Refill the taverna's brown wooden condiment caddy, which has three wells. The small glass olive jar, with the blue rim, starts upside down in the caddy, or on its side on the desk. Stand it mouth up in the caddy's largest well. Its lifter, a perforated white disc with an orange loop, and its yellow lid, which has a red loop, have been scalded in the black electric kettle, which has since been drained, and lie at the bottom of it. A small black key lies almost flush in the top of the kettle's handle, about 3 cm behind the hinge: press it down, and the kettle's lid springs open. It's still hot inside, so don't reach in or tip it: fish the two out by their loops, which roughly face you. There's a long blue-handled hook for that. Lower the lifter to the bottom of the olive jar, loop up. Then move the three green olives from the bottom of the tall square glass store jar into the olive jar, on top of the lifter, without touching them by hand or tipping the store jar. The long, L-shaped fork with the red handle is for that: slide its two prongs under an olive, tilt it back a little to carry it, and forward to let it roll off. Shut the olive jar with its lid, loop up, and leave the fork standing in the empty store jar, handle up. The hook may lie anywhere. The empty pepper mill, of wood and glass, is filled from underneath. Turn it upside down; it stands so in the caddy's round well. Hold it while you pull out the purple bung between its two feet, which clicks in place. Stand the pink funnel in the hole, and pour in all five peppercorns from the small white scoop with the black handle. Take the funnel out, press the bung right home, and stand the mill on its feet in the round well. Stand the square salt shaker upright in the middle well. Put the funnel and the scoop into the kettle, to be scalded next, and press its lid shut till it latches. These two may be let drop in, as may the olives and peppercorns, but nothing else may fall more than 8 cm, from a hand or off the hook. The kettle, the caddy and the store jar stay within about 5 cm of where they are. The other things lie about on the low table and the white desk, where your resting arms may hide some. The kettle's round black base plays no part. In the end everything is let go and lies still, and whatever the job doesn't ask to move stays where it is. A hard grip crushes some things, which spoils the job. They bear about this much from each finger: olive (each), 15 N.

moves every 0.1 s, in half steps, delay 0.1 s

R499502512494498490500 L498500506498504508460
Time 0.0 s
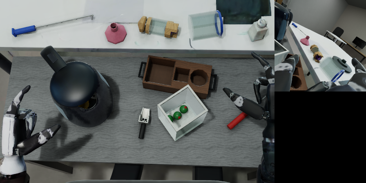C571 R544684318420496560552447567089e559704214 L436673300588485544454453575089e426703200

R497504526487494483500 L501498512497510516460
R496498536483492475500 L499498520493516528464
R496490544483490469500 L497496526492518534484
R494488546484488467500e559482557 L497494530492520538493e428482549
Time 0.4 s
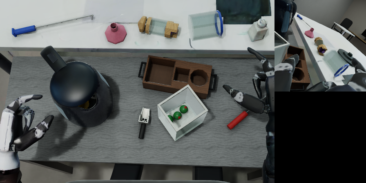C571 R544687322419509558546450573089e562703216 L436674301591493540462451579040e420702201

R496486548484488467500 L497492530494520538500e431478555
R496488552484488467500 L496488532494520538500
R495486554485490469500 L495490530494520538500
R489486559485488469500 L495494530492522538500
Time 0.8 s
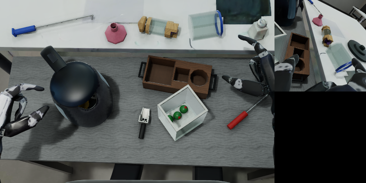C571 R542689331419536546528454585089e572699229 L435673307594522527487449585032e405697211

R485488563483488469500 L499494530492522538500
R483492571482488467500 L498494532492520538500
R481494575485488469500 L498492532492520538500
R484496577483488469500e493448604 L498494532492520538500
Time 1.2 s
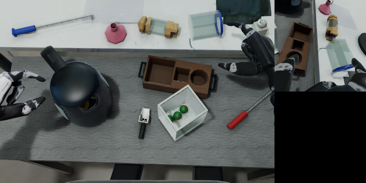C571 R538690341425558532511463592089e577693244 L434673312588546512511455588032e392688222

R487496575483490469500e483444603 L496492532492520538500
R491494570481492473500 L496492532492520538500
R493494564481492471500 L496490532494520538500
R505498560481494469500 L496490532494520538500
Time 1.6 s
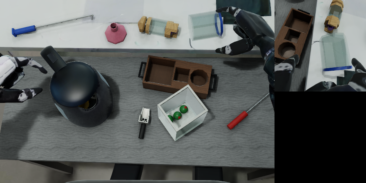C571 R536694352437576517497477597089e576683261 L433673318575566498533466588032e383678235

R515496557481496469500e476434579 L498490532492520538500
R518494551483498473500e469438570 L498488532492520538500
R506492546485496479500 L498486532494520538500
R493490530491496488500 L496486532494520538500
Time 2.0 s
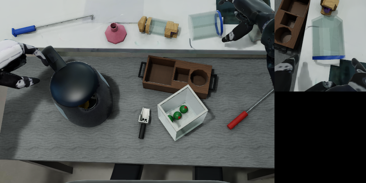C571 R541696360454589503492492599089e574673273 L432674323555582484551482584032e380667249

R493486516 L498486532494520536500
R494490508 L498486534494520536500
R496498502e480506501 L498486534494520536500e505418568
Re476510501 L498488532494520536500e507416564
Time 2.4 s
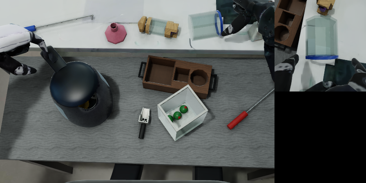C571 R540695363458591500490495599089e572668277 L431673328531591473564501577032e381656262

R490500500 L493492530494518538500
R494504498 L495502522497512524500
L503508512500506510500
L502518502e490474498
